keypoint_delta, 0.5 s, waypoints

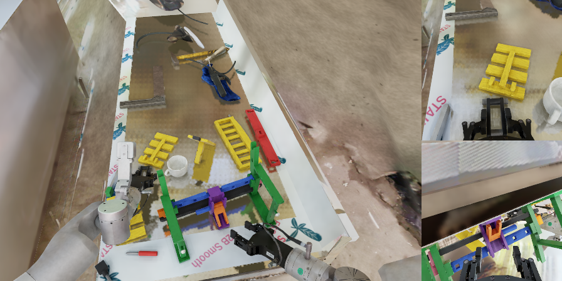R 81 636 287, -67 37 64, -74 -34 -58, 47. L -211 678 489, 0 50 87, 100 -1 1, 28. Camera 694, 0 73 68, 100 0 0

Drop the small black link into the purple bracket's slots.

R500500500504502503497499498 L500467501471500499528499499
